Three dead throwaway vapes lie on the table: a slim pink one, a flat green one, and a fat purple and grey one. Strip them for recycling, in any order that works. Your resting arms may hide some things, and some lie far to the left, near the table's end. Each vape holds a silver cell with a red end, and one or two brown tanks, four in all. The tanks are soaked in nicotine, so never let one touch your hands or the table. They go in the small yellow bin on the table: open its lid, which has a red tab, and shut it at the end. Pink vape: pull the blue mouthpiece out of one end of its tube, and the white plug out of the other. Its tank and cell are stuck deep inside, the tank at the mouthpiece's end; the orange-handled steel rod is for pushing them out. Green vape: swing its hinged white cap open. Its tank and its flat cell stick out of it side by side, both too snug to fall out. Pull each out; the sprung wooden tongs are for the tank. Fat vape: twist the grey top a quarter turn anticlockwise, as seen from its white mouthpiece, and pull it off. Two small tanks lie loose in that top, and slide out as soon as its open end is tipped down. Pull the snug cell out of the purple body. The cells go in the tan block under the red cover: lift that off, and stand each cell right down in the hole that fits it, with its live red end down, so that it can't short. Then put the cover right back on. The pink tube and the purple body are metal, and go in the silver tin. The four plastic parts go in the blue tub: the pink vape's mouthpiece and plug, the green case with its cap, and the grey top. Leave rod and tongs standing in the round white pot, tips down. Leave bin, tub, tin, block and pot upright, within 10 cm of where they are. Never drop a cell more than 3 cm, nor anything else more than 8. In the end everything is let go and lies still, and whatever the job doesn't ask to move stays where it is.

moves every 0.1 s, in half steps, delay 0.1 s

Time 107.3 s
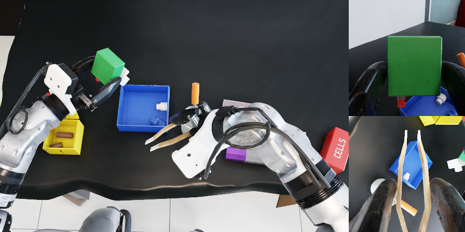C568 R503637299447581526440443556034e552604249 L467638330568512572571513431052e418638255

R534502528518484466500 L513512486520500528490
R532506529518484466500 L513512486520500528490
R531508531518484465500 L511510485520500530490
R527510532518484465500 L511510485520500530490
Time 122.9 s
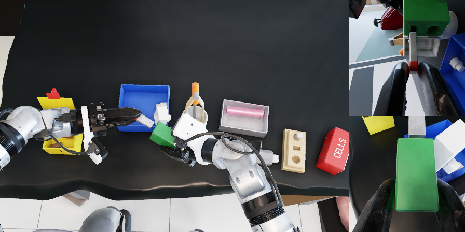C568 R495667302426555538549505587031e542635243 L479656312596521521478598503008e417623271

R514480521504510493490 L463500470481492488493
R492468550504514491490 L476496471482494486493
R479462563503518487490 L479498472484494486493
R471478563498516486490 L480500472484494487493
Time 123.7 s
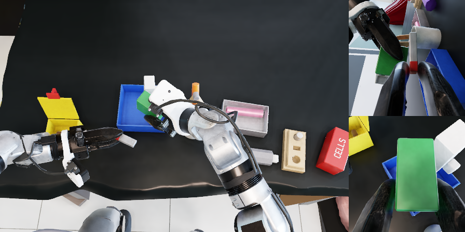C568 R484659319437562547559499581031e531631257 L471659300596514524491597479008e411624263

R454544539489512480490 L494508468483494490493
R468550529492510484490 L497512464481492488493
R482560519495508487490 L501516456476490487493
R497558511499506490490 L511518454473490484493
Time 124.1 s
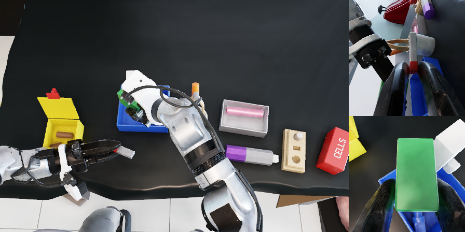C568 R475668323444569546563500578031e520629263 L471661293596510528500594466008e409626258

R504552507502502493490 L518516456475492484493
R507548504503500495490 L521516462475494482493
R507550502 L520514466475494482493
R502532501 L522512472474494480493
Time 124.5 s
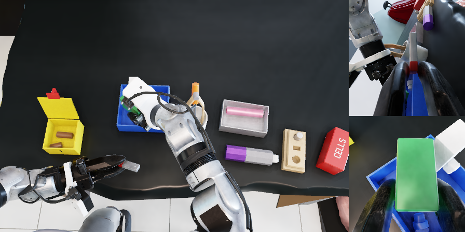C568 R475675324446570547564499577031e516630263 L475663287595504530510589455008e410629255

R504516501 L520514474474494480493
R502506500503498495514 L525512475474494480493
R502504500501498496511 L527512477474494480493
R504506499501498496506 L530510482474494480493
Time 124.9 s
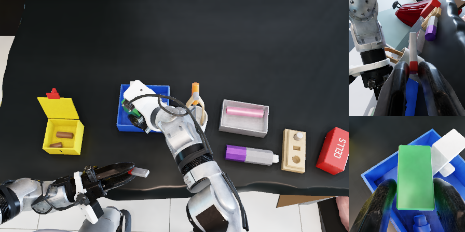C568 R475677325445569547564498577041e515630263 L480664284594496534523580445008e413634254

R504506499 L531508486474496480493
R511476493 L531504490475496484493
R517446487 L532502494478496485493
R512434482 L526502496482498486493
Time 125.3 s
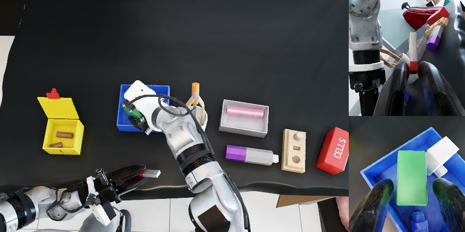C568 R478673324447571547564496577041e518630262 L486664284592489538535569436008e418639253

R519436479497500511500 L529502499482498488493
R533438475495502522500 L529500501480498487493
R538442478496504524500 L529498501482498486493
R536442472495502530500 L530496505482498488493
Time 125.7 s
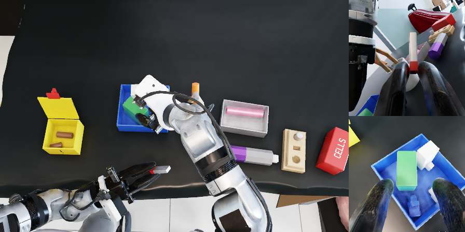C568 R484663320443567547565502576041e528631259 L491663286589485542542560432008e422641253

R542442469496502534500 L534492506482500488493
R548444469496504534500 L535492510482500486493
R543442464497504536492 L536490513482498486493
R545444460495504536492 L537490517480498487493
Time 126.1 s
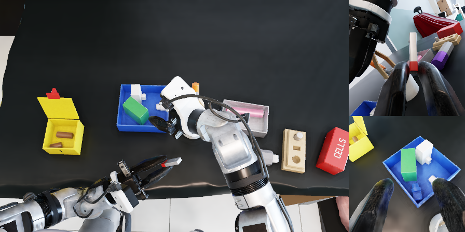C568 R492656314432557546564517575037e536632253 L497660289587481545548550428008e427643255

R543448464496504534495 L535488516482498488493
R543452458498506533500 L522498507488500493493
R545458451497508536500 L509504496493502498493
R542464454498508532500 L504504491
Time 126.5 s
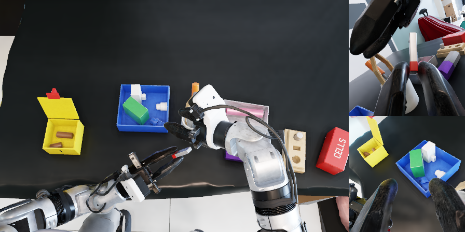C568 R500650306424545546563532571033e542635244 L501659293585480548552542426008e431645256

R538474453500508533500 L503502489
R535486450500508533500 L503502489
R534490454500510531500 L503500489
R525494467502508524500 L504502491
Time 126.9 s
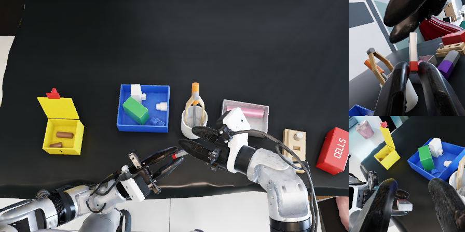C568 R506649296419530550558547567033e544638231 L501659292586480547551541425008e431645256

R516504473503506520500 L502500493
R513508478502506516500 L501500496
R512508482502506514500
R511508485499504511500
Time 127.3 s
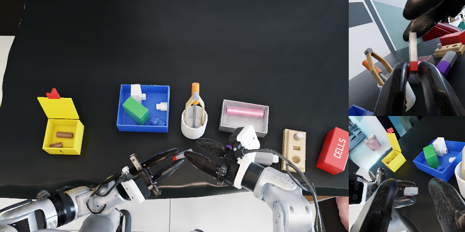C568 R507651292418523552555551566033e544640225 L502659291586480547551541424008e431645255

R509508487498504509500
R509508487498504509500
R509510487498504509500
R509510487498504509500
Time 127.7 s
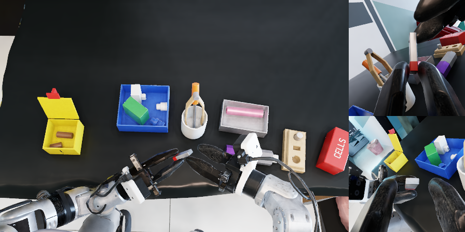C568 R508652290417520552554554565033e543641223 L502659291586480547551541424008e431645255

R508508490500504506500
R509504494
R508502498
R508502498
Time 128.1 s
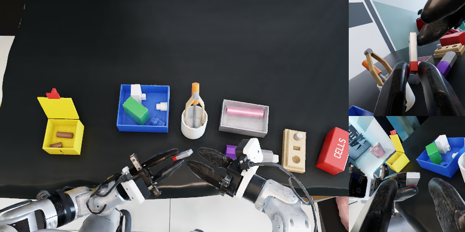C568 R508652289417518553553555565033e542641221 L502659291586480547551541424008e431645255

R506502499
R506502499
R506502499
R503502497
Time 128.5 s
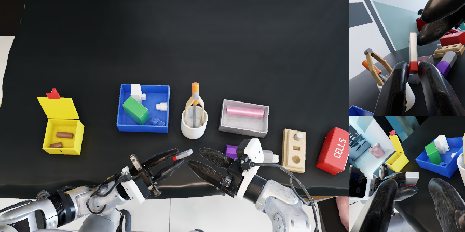C568 R509653289418518554554555564033e542641221 L502659291586480547551541424008e431645255

hold
hold
hold
hold
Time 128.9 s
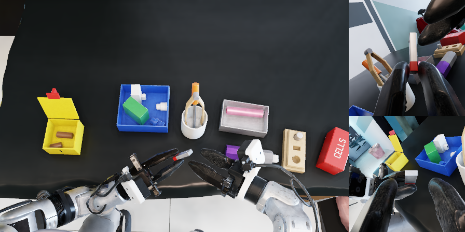C568 R509653289418518554554556564033e542642221 L502659291586480547551541424008e431645255

R489502507
R476504512
R467508517500502500500
R465512517
R476508510
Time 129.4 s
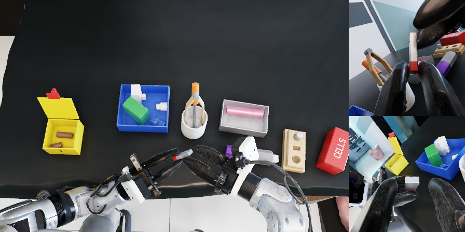C568 R505653292418517555554556563033e541643222 L502659291586480547551541424008e431645255

R487504505
R494504500500498500475
R494502500500498500475
R494502500500498500488
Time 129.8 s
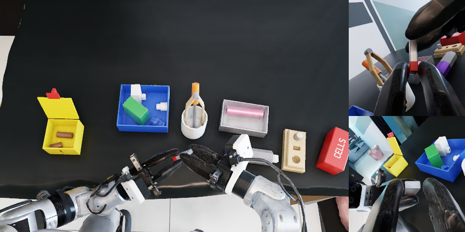C568 R504654292418517555554556563016e540643223 L502659291586480547551541424008e431645255

R496502501500500500493
R496502501500500500493
R496502501500500500493
L502500500500500500515
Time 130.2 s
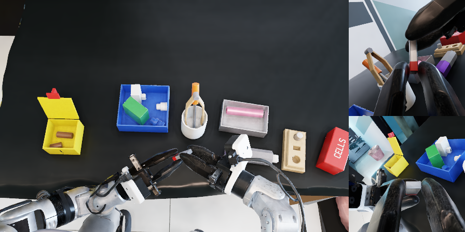C568 R504654292418517555554555563016e540644223 L501659291586480547551541424008e431645255

L502500500500500500515
L502500500500500500511
hold
hold
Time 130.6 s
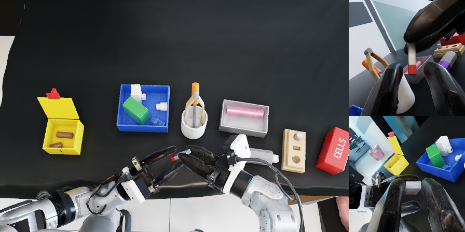C568 R503654292418517555554556563016e540643223 L502659291586480547551541424021e430645255

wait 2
R525482502499506494490 L473512492
R550464504496512491490 L448526482
R544462503498510492490 L450526484
R549468504495516489490 L473514492
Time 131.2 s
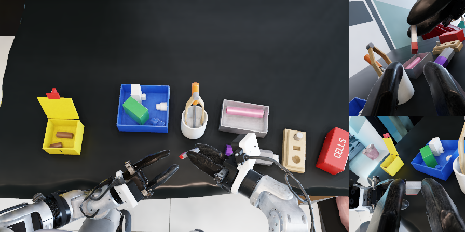C568 R510650293423523559561554558016e543641223 L496662289586480547551541424021e429645254

R559478506491524482490 L490504501
R576480507490530476490 L494502501
R581484508490532476490 L494504501
R585488511490532476490 L494504501
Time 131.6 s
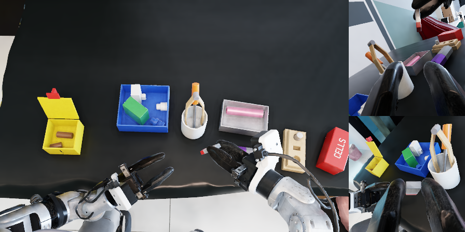C568 R521648294436535568575549545016e546638222 L495662289586480547551541424021e429645254

R588492513492532475490 L494504501
R562496509494522483490 L496502501
R565504510492522484490
R575508512491526482490
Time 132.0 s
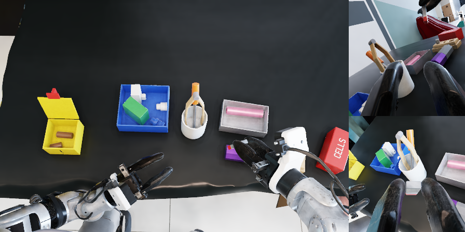C568 R532647296451545574586541532016e549635223 L495662289586480547551541424021e429645254

R569506511494524483490
R571510511493524481490
R580514513492524477490
R573514512493522479490
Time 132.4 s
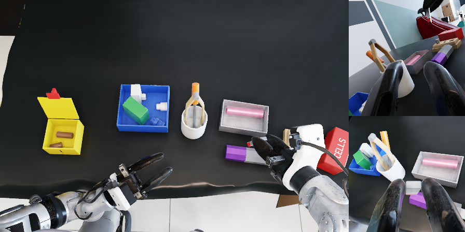C568 R544649298467553578593532518016e550633224 L495662289586480547551541424021e428645254

R573522512491524480490
R578526513492526477490
R568522509493522479490
R568528509493522479490
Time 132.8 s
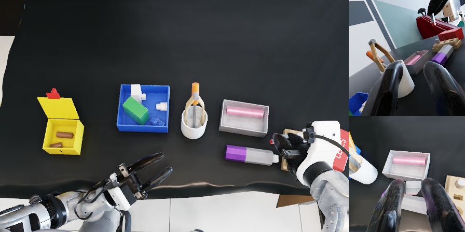C568 R555653300483560578598522504016e551632226 L495662289586480547551541424021e428645254

R573532512492526475490
R560528509493522479490
R550530508493520481490
R545530507494518483490
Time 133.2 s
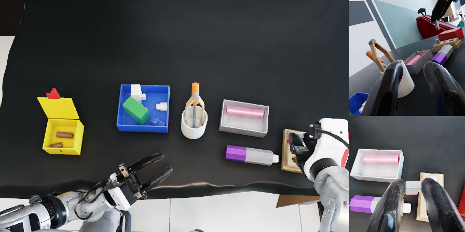C568 R564658302499565576599511492016e551632228 L495662289586480547551541424021e428645254

R543530508494518483490
R536522503496514484490
R523520502497508488490
R517518502500506492490
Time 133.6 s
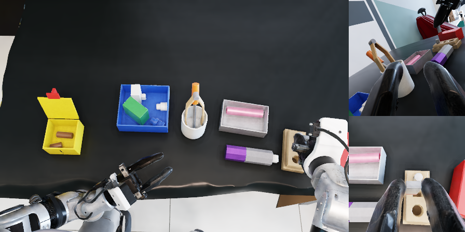C568 R569664303510567574599503483016e549633230 L495662289586480547551541424021e428645254

R513518501499504494490
R510514499
R512514499
R510514499
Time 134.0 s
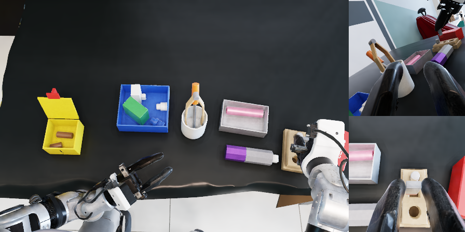C568 R570667303512567573598502482016e548634230 L495662289586480547551541424021e428645254

R510516499
R506508500
R506504499
R506498499
